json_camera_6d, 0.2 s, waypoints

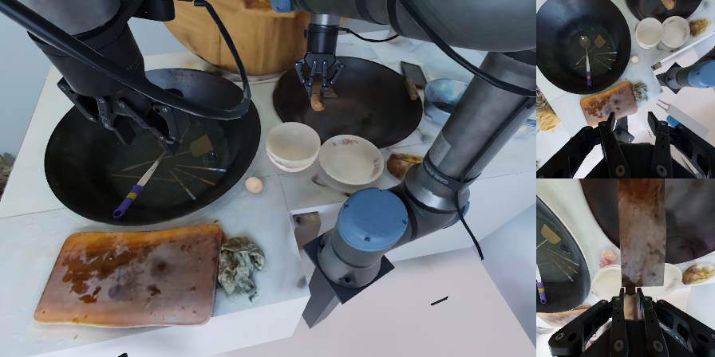R 133 -234 811, -2 83 55, 100 5 -4, 27. L -159 -49 393, 3 51 86, 96 23 -17, 64. Camera 716, 0 -58 -81
{"right": {"position": [0.133, -0.234, 0.811], "rotation": [0.058, -0.550, 0.833, 0.998, 0.053, -0.035], "gripper": 0.027}, "left": {"position": [-0.159, -0.049, 0.393], "rotation": [0.287, -0.826, 0.484, 0.957, 0.233, -0.170], "gripper": 0.064}}

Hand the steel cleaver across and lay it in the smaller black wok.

{"right": {"position": [0.173, -0.251, 0.873], "rotation": [0.067, -0.524, 0.849, 0.997, 0.061, -0.041], "gripper": 0.012}, "left": {"position": [-0.159, -0.049, 0.393], "rotation": [0.280, -0.826, 0.490, 0.960, 0.228, -0.163], "gripper": 0.064}}
